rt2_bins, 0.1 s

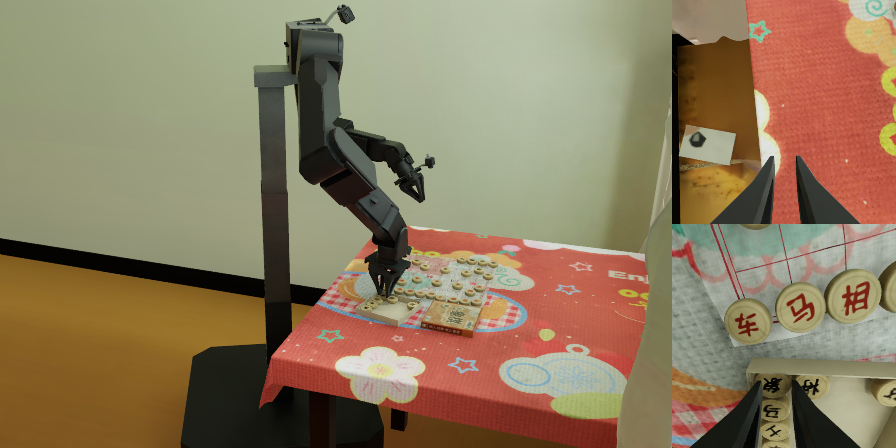R 263 -388 26, -6 5 -100, 75 -66 -8, 21. L 472 104 111, 47 -31 -83, -54 -84 0, 16. Base. Camera -51 -1969 797, 11 93 -34, 99 -12 0

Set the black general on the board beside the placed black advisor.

0 129 127 128 127 127 130 172 128 128 128 128 128 128 214 128 128 128
